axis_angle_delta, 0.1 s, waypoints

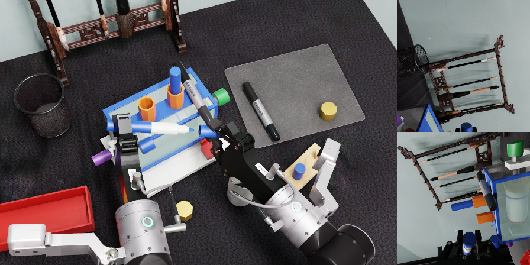R 459 -70 174, 92 39 1, -9 24 -97, 18. L 490 67 206, 99 -4 -11, 9 -24 97, 17. Camera 119 59 840, 46 -14 -88, -29 -96 0

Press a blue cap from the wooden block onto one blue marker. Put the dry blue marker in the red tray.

right position: 0.2 0.8 0.2; rotation: 0.95 0.10 -0.29 0.1; gripper: 0.0
left position: 0.0 0.0 -0.1; rotation: -0.76 0.18 -0.62 0.3; gripper: 0.0
